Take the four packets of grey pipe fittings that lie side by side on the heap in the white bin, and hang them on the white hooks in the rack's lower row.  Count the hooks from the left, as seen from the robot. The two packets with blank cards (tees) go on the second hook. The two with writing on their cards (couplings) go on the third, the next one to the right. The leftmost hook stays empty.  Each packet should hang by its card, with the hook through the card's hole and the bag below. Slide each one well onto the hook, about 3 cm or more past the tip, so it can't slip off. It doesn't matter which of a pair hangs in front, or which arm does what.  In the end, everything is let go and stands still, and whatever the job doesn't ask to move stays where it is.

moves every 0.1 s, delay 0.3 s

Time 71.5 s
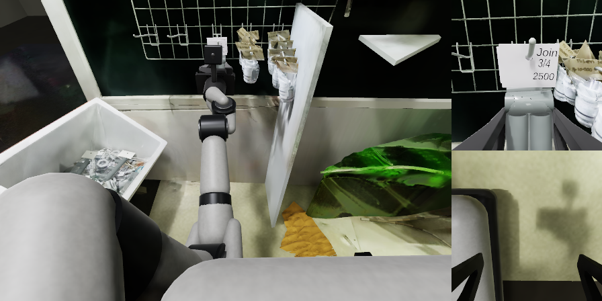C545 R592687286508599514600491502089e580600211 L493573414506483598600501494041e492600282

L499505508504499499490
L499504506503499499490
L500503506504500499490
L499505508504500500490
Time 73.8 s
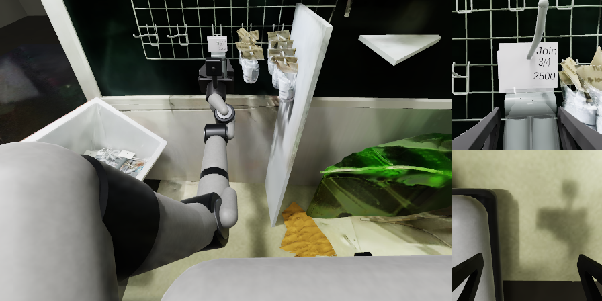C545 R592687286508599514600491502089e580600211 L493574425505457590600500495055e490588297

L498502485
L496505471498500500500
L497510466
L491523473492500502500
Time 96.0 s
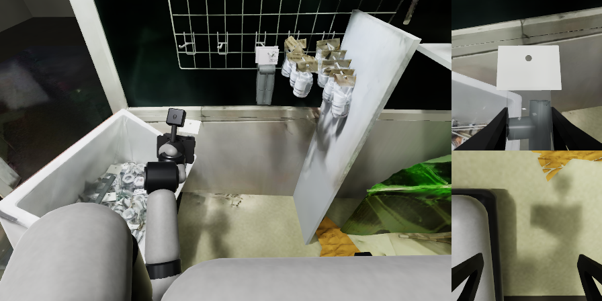C545 R592687286508599514600491502089e580600211 L468617379514545588598506482040e474612254

B481502500
B481502500
B481502500
B485502500
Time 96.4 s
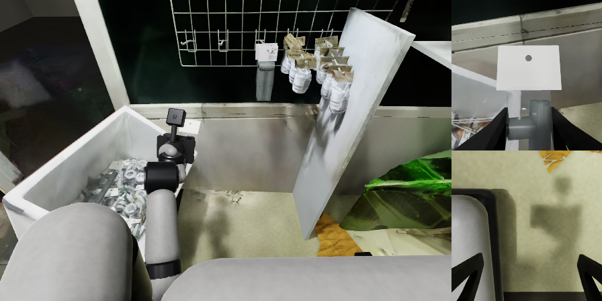C545 R592687286508599514600491502089e580600211 L468617379514545588598506482040e474612254

B490501500
hold
hold
hold
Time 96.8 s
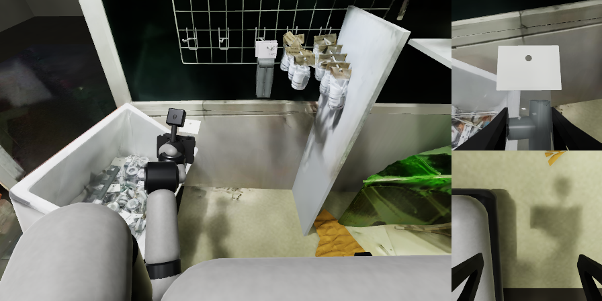C545 R592687286508599514600491502089e580600211 L468617379514545588598506482040e474612254

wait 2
L504493505503500500490e501500502
L515475516511502500490e500499507
L529451527520503499490e499498513
L542428532527505496490e499496520
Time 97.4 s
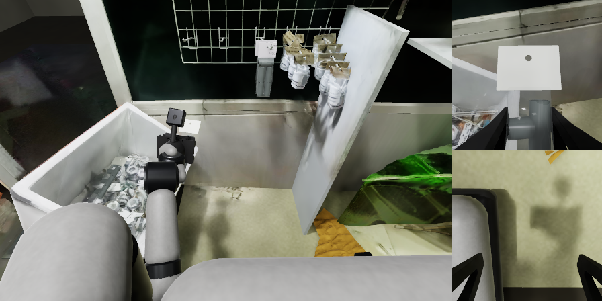C545 R592687286508599514600491502089e580600211 L468617379514545588598506482040e474611254

L543415529531504493490e499494523
L540413520531502491490e499494524
L535422510527501489490e500493521
L525438503521501489490e500494517
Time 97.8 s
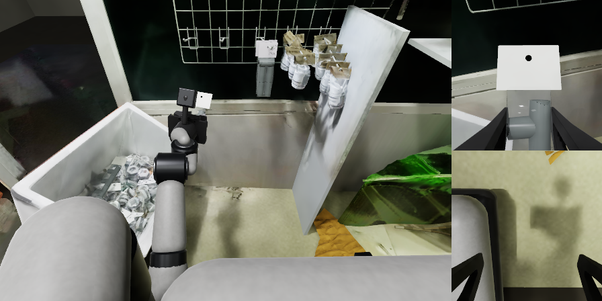C545 R592687286508599514600491502089e580600211 L480595389519516597597508479040e474610259

L514463501512501493490e500496511
L506486501504500497490e500498506
L502497501
L502501501
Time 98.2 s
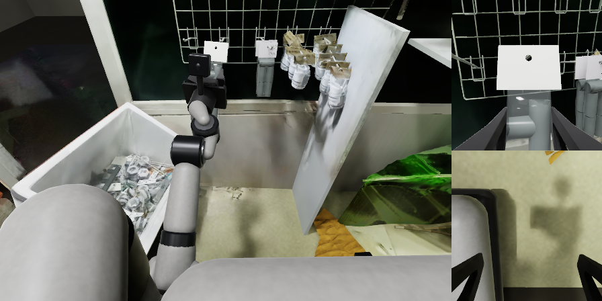C545 R592687286508599514600491502089e580600211 L492566393521479596598502479040e473608266

L502500501
L502500501
L502499500
hold
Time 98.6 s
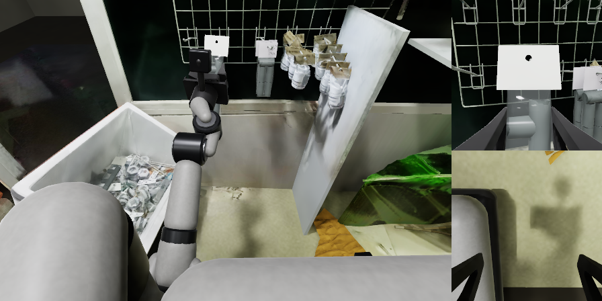C545 R592687286508599514600491502089e580600211 L493564393520477595598501479040e473608267

hold
hold
hold
L502500503
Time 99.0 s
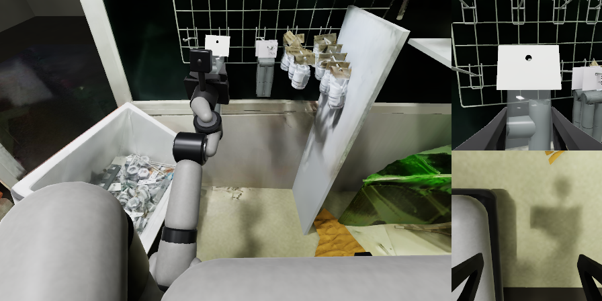C545 R592687286508599514600491502089e580600211 L493564393520477595598501479040e473608267

L503501506
L502500505
L500499503
L500500503
L500501503
L500501503
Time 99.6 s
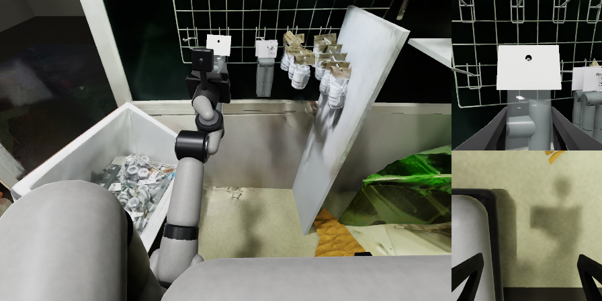C545 R592687286508599514600491502089e580600211 L494565395521477595598501479040e474607269

L499499502
L499500501
hold
hold
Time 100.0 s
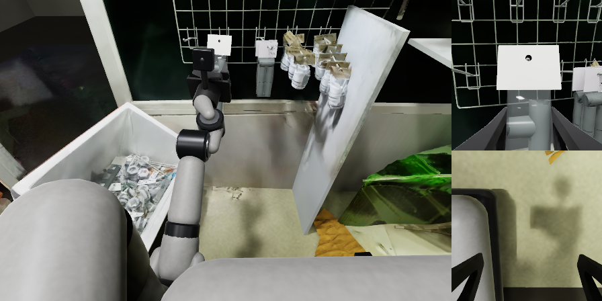C545 R592687286508599514600491502089e580600211 L494565396521477595598501479040e474607269

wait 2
L499501502
L500501503
L501501504
L501499504
L500500504
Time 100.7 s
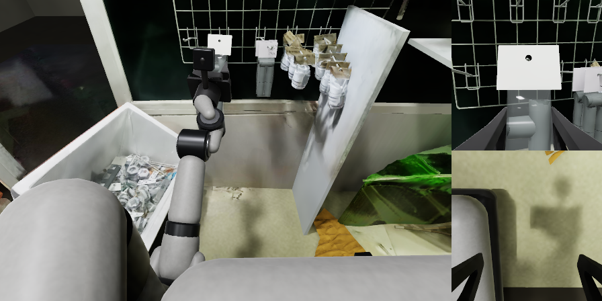C545 R592687286508599514600491502089e580600211 L495565396521477595598501479040e474607270

L500500504
L500501504
L499501504
L499500503
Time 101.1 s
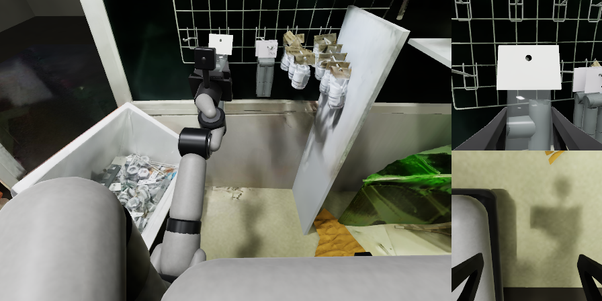C545 R592687286508599514600491502089e580600211 L495565397521477595598500479040e474606271

L499500503
L499501503
L499501502
L499501502
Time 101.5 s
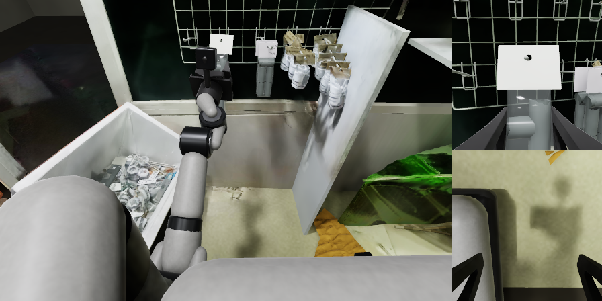C545 R592687286508599514600491502089e580600211 L496566399521477595598500479040e475606272

L499501502
L499501503
L499501503
L499501502
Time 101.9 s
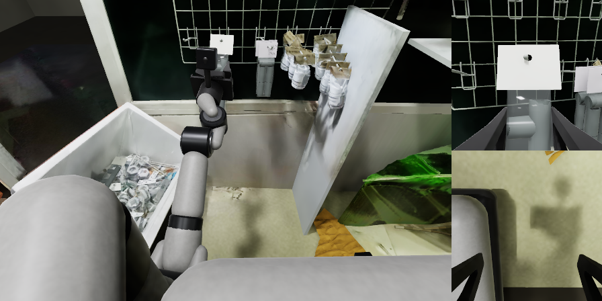C545 R592687286508599514600491502089e580600211 L496566399521477595598500479040e475606272

hold
hold
hold
hold
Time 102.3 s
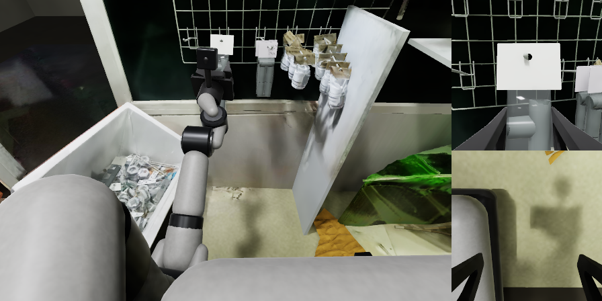C545 R592687286508599514600491502089e580600211 L496567400521477595598500479040e475606273

hold
hold
hold
hold
L500501502
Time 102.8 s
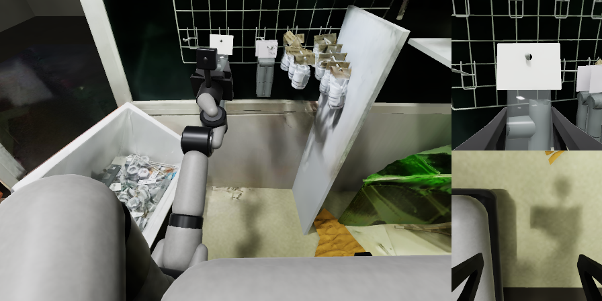C545 R592687286508599514600491502089e580600211 L496567400521477595598500479040e475606273

L500503504
L500504505
L501503505
L502503505
L502503506
L501504507
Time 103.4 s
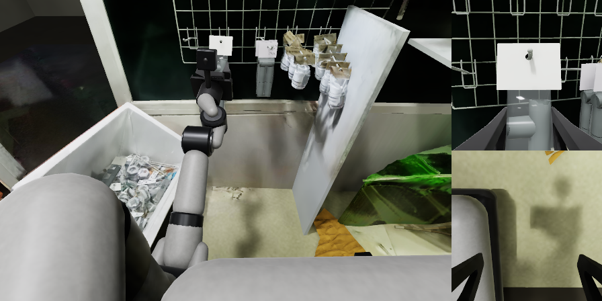C545 R592687286508599514600491502089e580600211 L495568402520477595598500480040e475605274

L502504508501500500490
L502504508502499500490
L501504508502499500490
L501504512504498499490
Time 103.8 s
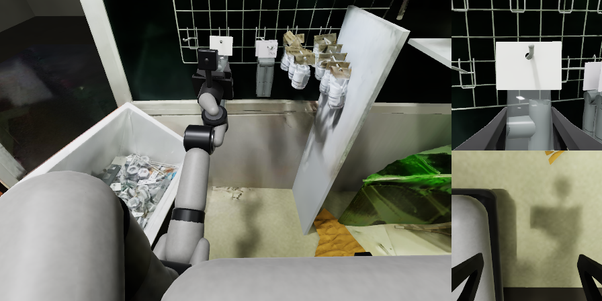C545 R592687286508599514600491502089e580600211 L496569404520476595598500480040e476604276

L501505515505496499490
L502506518505496499490
L501507519505497498490
L499506512502498499490
